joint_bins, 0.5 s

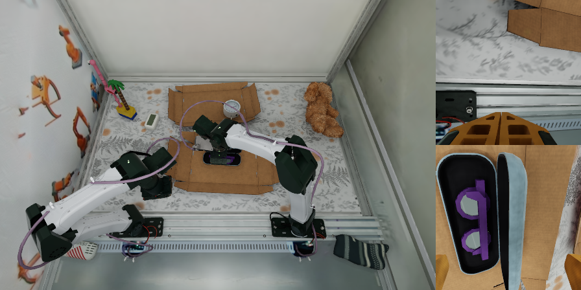R joints 53 111 89 -54 18 -37, 299 -13 99, 38 -3 -93, 92 -6 38, 91. L joints -51 57 51 -77 5 -56, 91 183 132, 3 -17 -98, 12 -98 17, 0. Camera -179 -1 946, 50 0 -87, 0 -100 0

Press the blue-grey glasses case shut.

135 124 95 163 140 131 251 128 128 128 128 128 128 0
